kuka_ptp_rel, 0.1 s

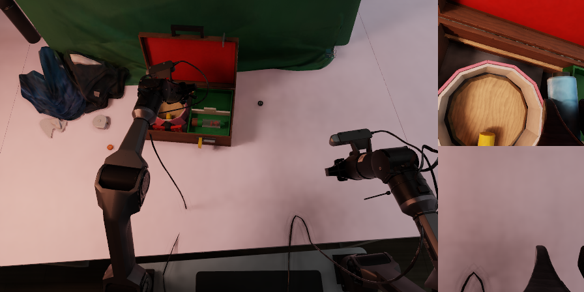R joints 3 68 -51 2 60 -4, 246 -278 166, 30 2 -95, 9 -100 0, 33. L joints -9 128 -112 -7 46 -14, 559 161 114, 51 -20 -84, 5 -96 26, 23. Camera -2 56 903, 42 -1 -91, -7 -100 -2

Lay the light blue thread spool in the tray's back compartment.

L: PTP_REL {A1 -1.08, A2 0.79, A3 -0.98, A4 0.62, A5 0.11, A6 -1.21}
L: GRIP(15.9)
